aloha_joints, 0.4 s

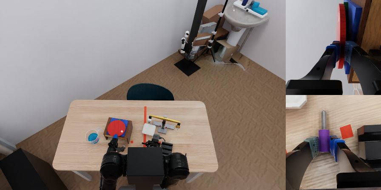R joints -1 -3 -18 70 7 -33 -18, 260 -70 14, 55 -15 -82, -25 -97 0, 19. L joints 19 -12 -8 77 71 34 -25, 263 198 140, 99 -17 -1, -1 -1 -100, 8. Camera -180 -2 1279, 57 1 -82, 1 -100 -1
[0.326, -0.201, -0.132, 1.336, 1.241, 0.594, -0.442, 0.08, -0.022, -0.050, -0.314, 1.224, 0.131, -0.583, -0.307, 0.19]

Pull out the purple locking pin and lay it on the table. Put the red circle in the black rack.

[0.451, -0.210, -0.172, 1.557, 1.226, 0.498, -0.422, 0.00, -0.035, -0.045, -0.320, 1.269, 0.112, -0.591, -0.348, 0.33]
